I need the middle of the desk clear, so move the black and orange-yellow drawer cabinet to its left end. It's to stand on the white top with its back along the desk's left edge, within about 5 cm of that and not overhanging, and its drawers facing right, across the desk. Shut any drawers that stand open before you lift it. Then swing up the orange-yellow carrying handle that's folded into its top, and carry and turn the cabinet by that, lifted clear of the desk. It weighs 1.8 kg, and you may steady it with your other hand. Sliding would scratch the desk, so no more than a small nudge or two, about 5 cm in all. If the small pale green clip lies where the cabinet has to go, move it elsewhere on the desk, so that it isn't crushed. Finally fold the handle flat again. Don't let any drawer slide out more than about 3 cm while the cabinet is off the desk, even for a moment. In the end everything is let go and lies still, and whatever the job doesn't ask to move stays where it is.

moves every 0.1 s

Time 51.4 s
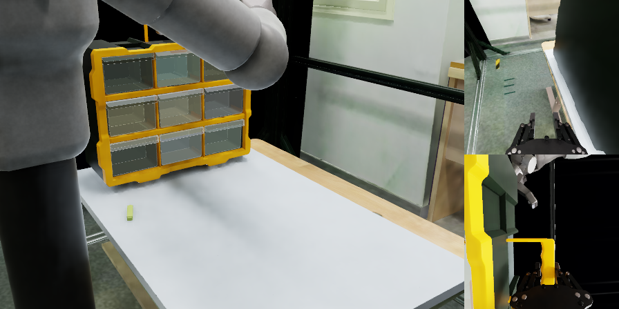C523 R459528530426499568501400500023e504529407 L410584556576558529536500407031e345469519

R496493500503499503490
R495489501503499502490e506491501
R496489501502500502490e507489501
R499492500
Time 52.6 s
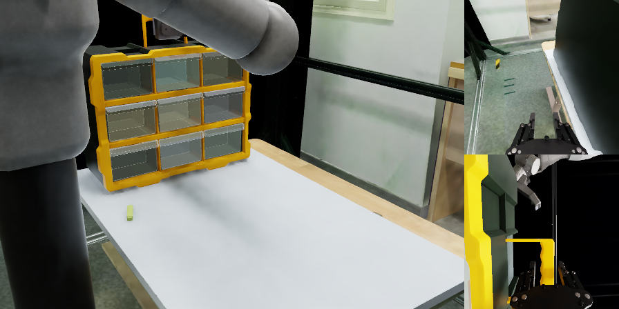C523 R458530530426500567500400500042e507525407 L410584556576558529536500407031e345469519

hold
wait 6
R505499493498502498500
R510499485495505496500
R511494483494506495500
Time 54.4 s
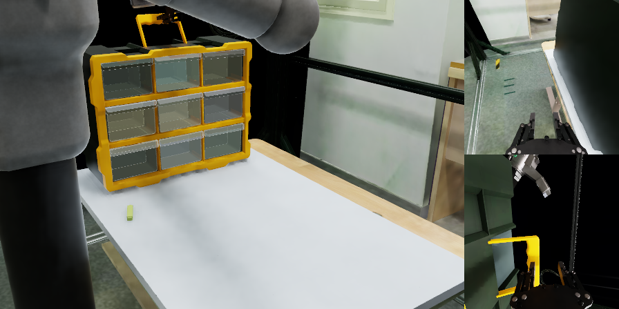C523 R455526536442527577486404523042e511517407 L410584556576558529536500407031e345469519

R486516520495503495500
R487520517495503495500
R490523515495503495500
R492529511495503495500
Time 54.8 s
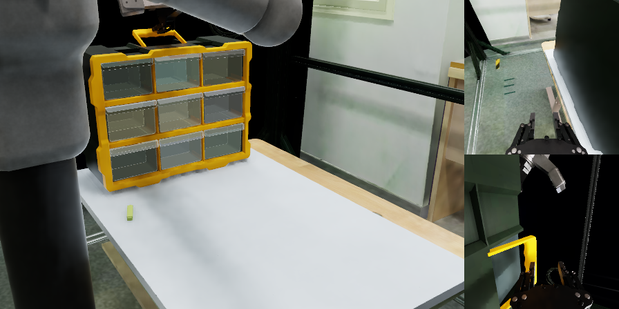C523 R451533542447535577482406529042e507517413 L410584556576558529536500407031e345469519

R494535508495503495500
R496527504496502497500
R497512501
R499509499
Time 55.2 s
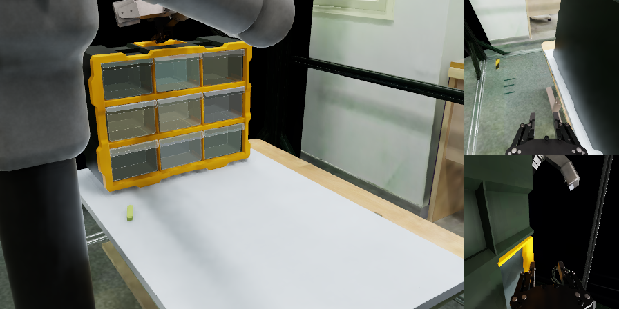C523 R450540544451539578479408533041e505517415 L410584556576558529536500407031e345469519

R508496485500500500500
R517484471503500502500
R524474467505501504500
R523470467506501504500
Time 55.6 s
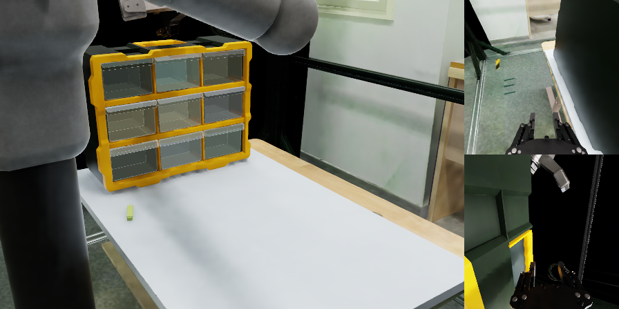C523 R455535535450536579481407530042e511518406 L410584556576558529536500407031e345469519

R522470466506500504500
R523470466506500504500
R515482481503500502500
R506494494
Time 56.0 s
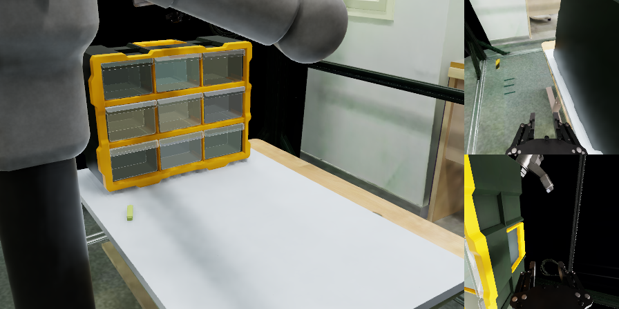C523 R463524524449528581485404524042e518518393 L410584556576558529536500407031e345469519

hold
hold
hold
hold
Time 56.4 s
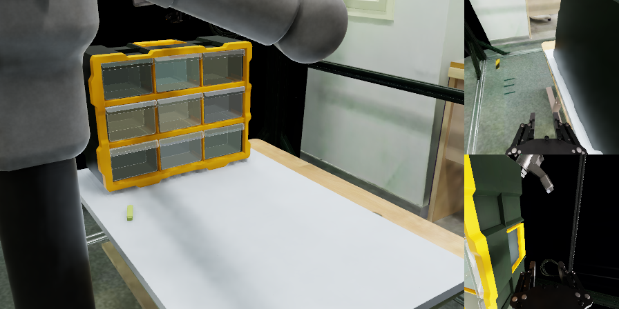C523 R463524524448528581485404524042e518518393 L410584556576558529536500407031e345469519

hold
hold
hold
hold
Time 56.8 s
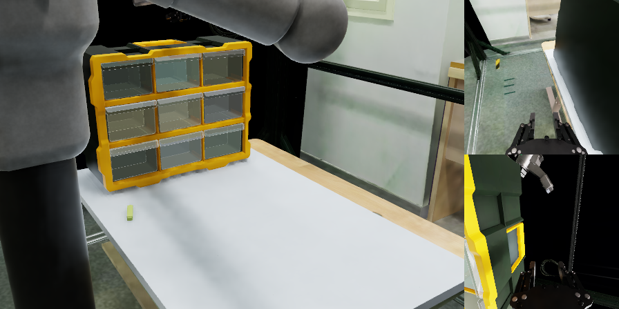C523 R463524524448528581485404524042e518518393 L410584556576558529536500407031e345469519

hold
hold
hold
hold
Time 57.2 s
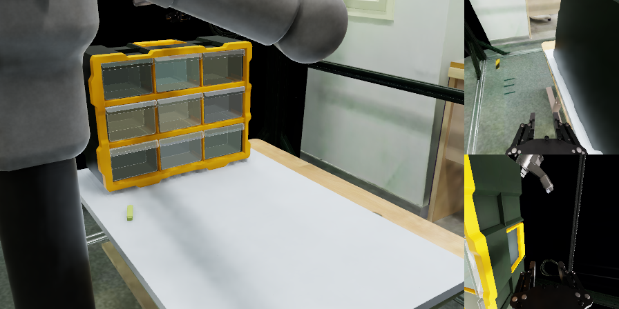C523 R463524524448528581485404524042e518518393 L410584556576558529536500407031e345469519

done
